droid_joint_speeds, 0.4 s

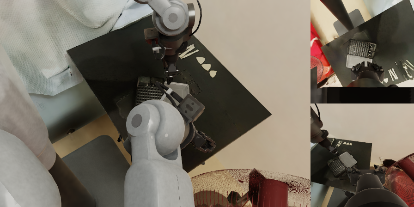R joints -40 20 -10 136 115 -35 66, 407 -205 175, 53 10 -84, 18 -98 -1, 89. L joints 140 79 -78 -83 25 -41 36, 480 25 88, -1 0 -100, 45 89 -1, 16. Camera 123 -398 850, 30 42 -86, 82 -57 1

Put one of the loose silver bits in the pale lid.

[0.00, 0.00, 0.00, 0.00, 0.00, 0.00, 0.00, 0.00, 0.02, -0.18, 0.10, -0.15, -0.94, 0.74, 0.51, 0.92]
